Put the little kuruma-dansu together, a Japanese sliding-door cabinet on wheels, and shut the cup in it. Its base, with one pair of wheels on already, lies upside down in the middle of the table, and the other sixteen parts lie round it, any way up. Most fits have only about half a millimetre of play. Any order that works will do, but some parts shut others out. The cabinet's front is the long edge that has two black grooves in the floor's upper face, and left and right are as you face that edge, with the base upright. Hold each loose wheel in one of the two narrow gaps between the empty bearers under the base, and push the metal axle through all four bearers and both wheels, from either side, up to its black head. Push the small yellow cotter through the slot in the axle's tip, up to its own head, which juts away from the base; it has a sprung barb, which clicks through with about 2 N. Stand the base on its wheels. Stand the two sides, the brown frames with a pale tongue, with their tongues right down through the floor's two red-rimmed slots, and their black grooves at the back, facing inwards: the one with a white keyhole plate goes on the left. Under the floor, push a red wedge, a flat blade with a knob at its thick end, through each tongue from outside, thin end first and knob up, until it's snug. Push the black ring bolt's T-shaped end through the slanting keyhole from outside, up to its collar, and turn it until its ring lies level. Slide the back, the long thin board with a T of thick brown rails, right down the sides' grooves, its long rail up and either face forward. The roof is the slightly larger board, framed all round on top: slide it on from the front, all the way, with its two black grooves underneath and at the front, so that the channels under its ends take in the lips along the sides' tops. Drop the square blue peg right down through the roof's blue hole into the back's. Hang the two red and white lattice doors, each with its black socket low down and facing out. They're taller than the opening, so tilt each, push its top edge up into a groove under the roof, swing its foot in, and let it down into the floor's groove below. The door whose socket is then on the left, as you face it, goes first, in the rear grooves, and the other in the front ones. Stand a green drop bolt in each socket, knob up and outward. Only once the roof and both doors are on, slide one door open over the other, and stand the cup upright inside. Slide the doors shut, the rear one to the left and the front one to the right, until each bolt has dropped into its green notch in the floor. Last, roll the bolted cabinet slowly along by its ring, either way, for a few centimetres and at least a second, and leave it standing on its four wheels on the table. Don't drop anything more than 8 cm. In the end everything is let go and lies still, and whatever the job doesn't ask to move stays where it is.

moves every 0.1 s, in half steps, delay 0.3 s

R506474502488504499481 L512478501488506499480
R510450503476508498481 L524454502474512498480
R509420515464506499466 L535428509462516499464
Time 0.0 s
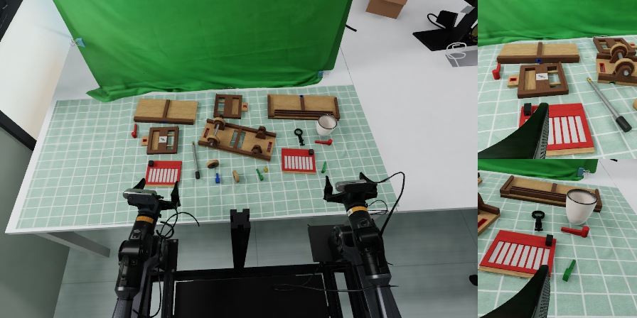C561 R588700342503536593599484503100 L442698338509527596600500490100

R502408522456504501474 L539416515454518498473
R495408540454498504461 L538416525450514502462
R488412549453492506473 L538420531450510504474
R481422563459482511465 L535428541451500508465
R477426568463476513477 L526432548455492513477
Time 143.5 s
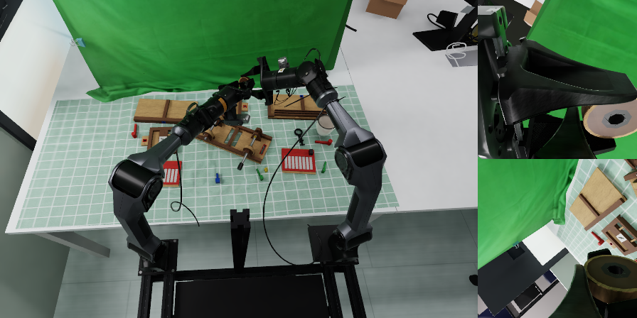C561 R509665409425554539521574436047 L509665411556520580425554539058

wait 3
L489496483
L478494468
L471494460
L473496462
L476500468
L485502481
L489504483
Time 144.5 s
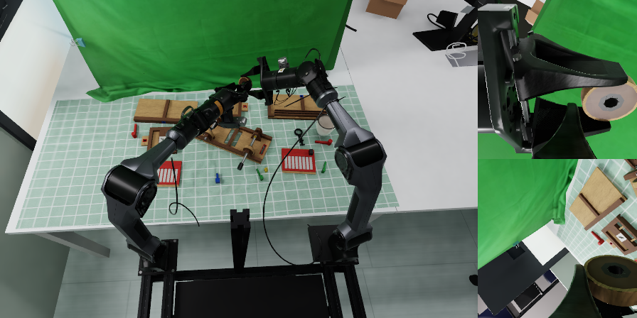C561 R509665409425554538521574436047 L506663405556519580426554539058

L489506485
L487506483
L487504483
L489504483
L489504485
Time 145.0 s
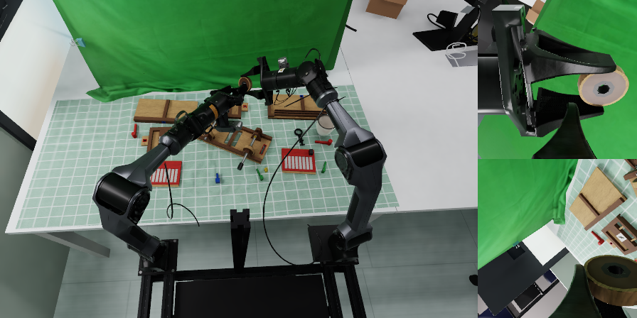C561 R509665409425554538521574436047 L503662402556519580426554539058

L491506489
L494508494
L498508496
L498508498
L498508498
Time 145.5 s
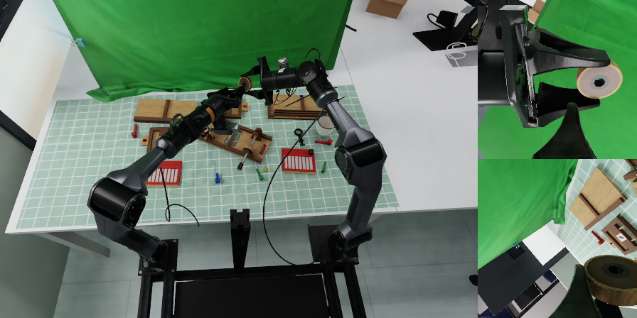C561 R509665409425554538521574436047 L501661399556519580426554540058

L498508498
L498506498
hold
hold
hold
hold
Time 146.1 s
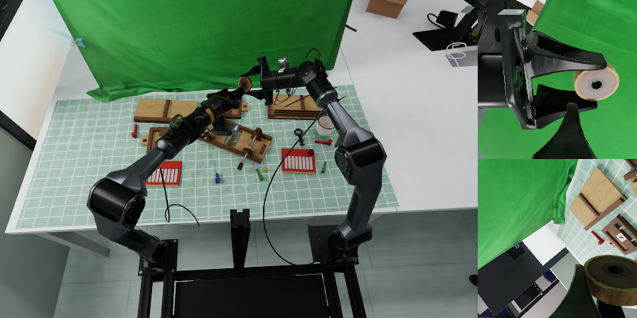C561 R509665409425554538521574436047 L501662399556519580426554539058

R506534500503494488490 L516512479485502483500
R514570501506488474490 L531522460473504466500
R524610498509480459490 L546532447460504451492
R533638494510474449490 L558536444452504442492
R541650489510470445490 L558536446448502440490
R543648483508466444490 L554536448448500440494
R546642479508464446490 L550538450446498440492
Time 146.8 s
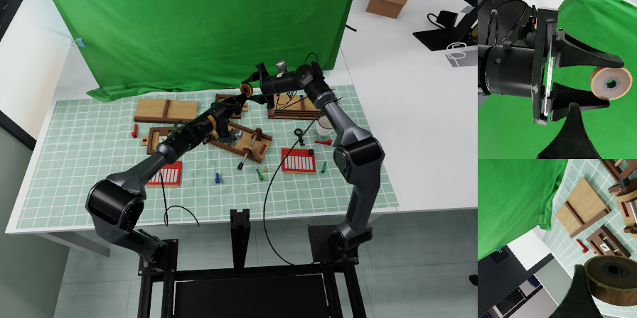C561 R512678409432564535537571441047 L506667392562521576440575528051

R548638478508462450490 L548540452444496442495
R542620479507468460490 L542542453442494443493
R535604485506474468490 L539546457442492443495
R523564494506484480490 L533552458440488445493
R512532501505490488490 L529554460440486447495
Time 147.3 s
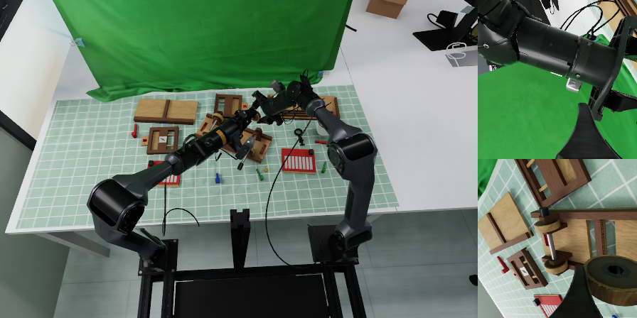C561 R519704404448582523569556454047 L515673382568521570471596499040

R508510505504496494490 L521556462440484449500
R506504504504498496490 L517558463440480451500
R506502504504498496490 L509562465440478451500
R506502504504498496490 L503564466439474453500
R504502502 L494570467439470455500
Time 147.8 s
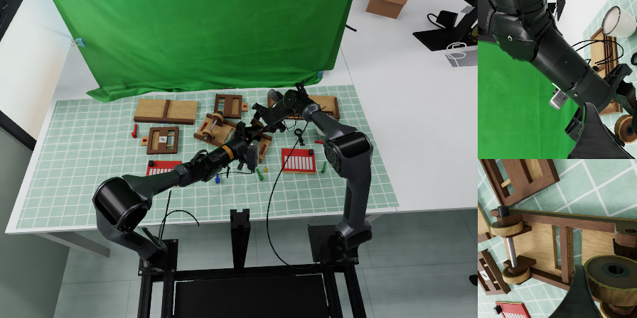C561 R522714403454587519577550461047 L521682372570523568508592461033

L488572469439468457500
L478578470441464459500
L472580470443460461500
L460584469445456464500
L450586470446452466500
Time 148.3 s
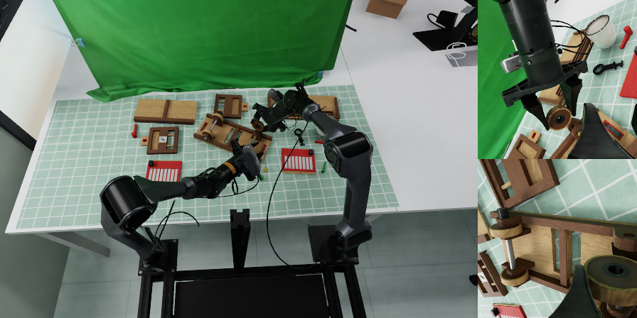C561 R522715403455587520578549462047 L520695364564530570544561434033

L438590473450448468500
L430592473452444470500
L431586483462446475500
L436580493469450480500
L458552499483468489500
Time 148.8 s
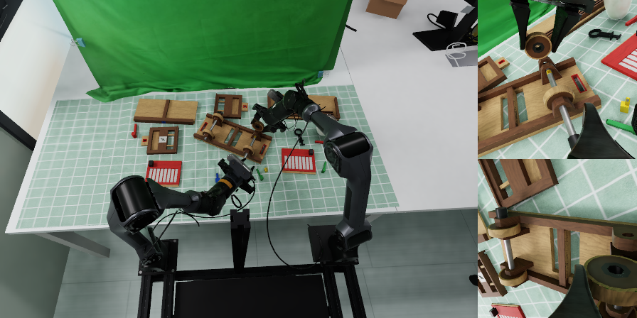C561 R522715403455587520578549462047 L509712357547543577579518441033

L478528498490484495500
L492514497496496500500
L498512496
L498512496
L498510498
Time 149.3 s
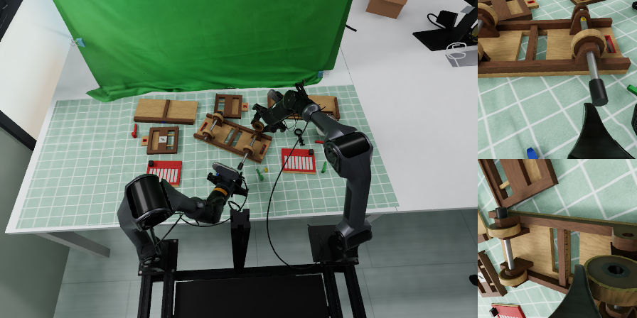C561 R522715403455587520578549462047 L502720357535549580591504458033

L498508498
L498506498
L500504498
hold
hold
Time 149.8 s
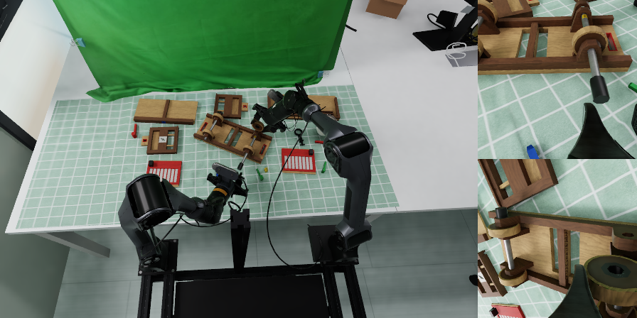C561 R522715403455587520578549462047 L501721356534550580591504458033

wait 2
L507508515
L512516527
L514512525
L516508527
L518506527
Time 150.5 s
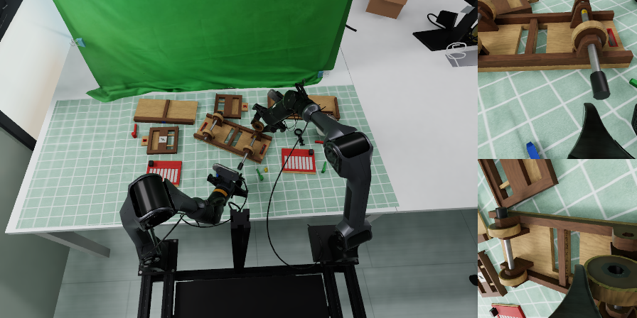C561 R522715403455587520578549462047 L501723357534551579591505458033

L518506529
L514502523
L512500521
L513500519
L513500519
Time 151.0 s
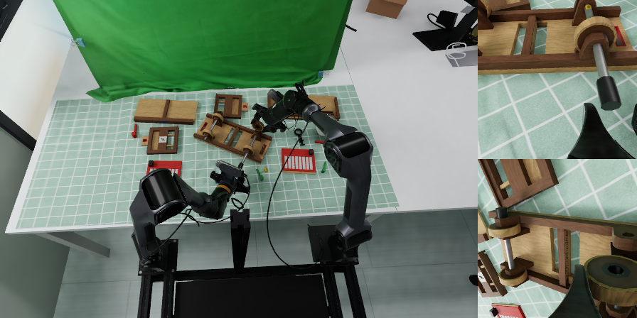C561 R522715403455587520578549462047 L503726361533552579591505458033

L511500515
L509498515
L509498515
L509498515
L509498513
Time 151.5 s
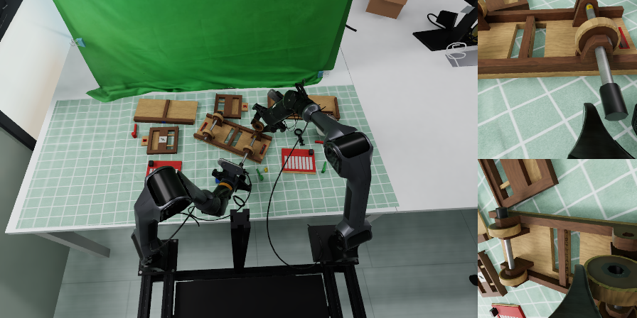C561 R522715403455587520578549462047 L504728364534551579591505458033

L507496511
L507494509
L508494507
L506494506
L506494506
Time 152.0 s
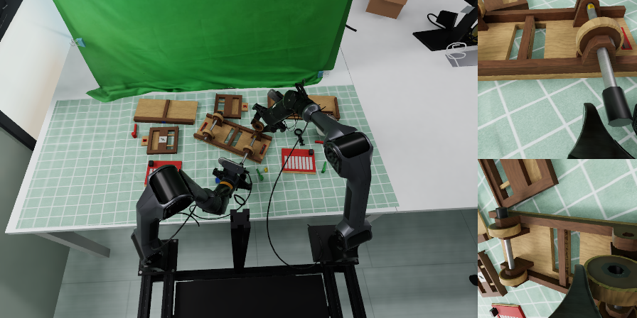C561 R522715403455587520578549462047 L505729365534551579591505458033

L506494504
L504496502
hold
hold
hold
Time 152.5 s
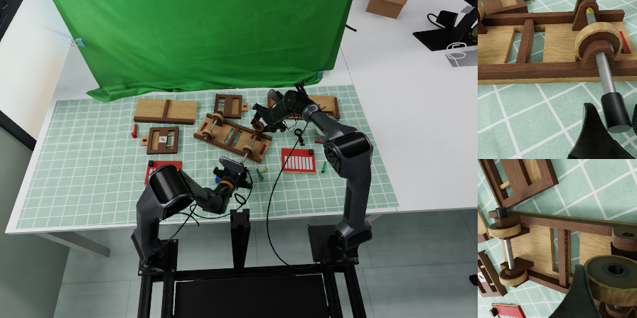C561 R522715403455587520578549462047 L506728366534551579591504458033

L500500500502500500467
L500500500502500500467
L500500500500500500482
L500500500500500500484
L500500500500500500485
L500500500500500500485
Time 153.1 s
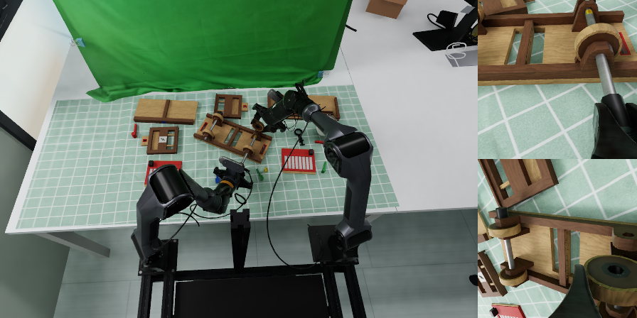C561 R522715403455587520578549462047 L506728366534550579591504458016

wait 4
R500506500500498500508
R502512500
R502516500
R500516500
R498516500
R496518502
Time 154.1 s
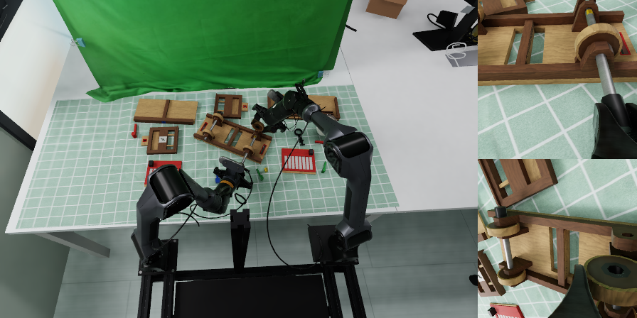C561 R523716403455587520579549463048 L506728366534550579591504458016

R496520502
R496522500
R496524500
R498524500
R498522500
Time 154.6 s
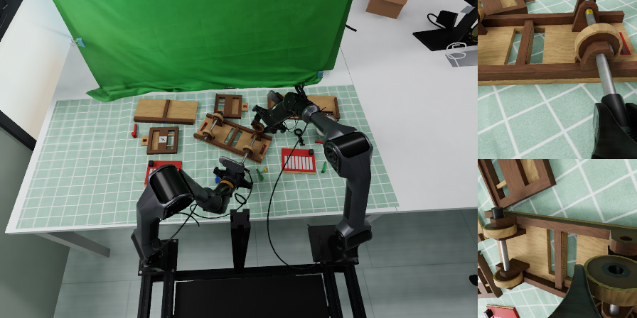C561 R523717403455587520579549464048 L506728366534550579591504458016

R498526498
R498532498
R498536496
R500542496
R500546494
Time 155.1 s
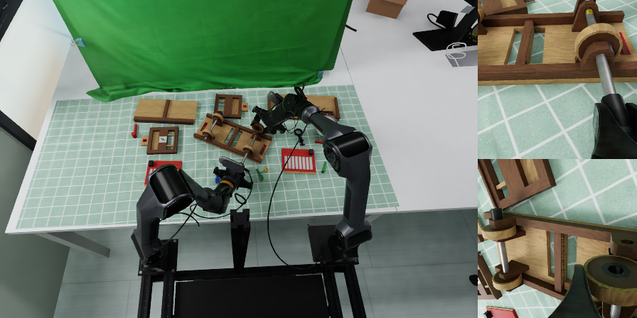C561 R522718404454586522579550465048 L506728366534550579591504458016

R500500500500500500500
R500500500
R502506498
R500506498
R500504498
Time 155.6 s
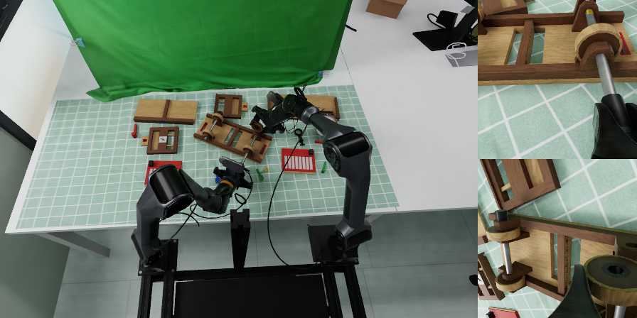C561 R522718404453585523578552466048 L506728366534550579591504458016

R500502498
R500500498
hold
R500498498
R500496498
R500496498
R500494498
R500488498
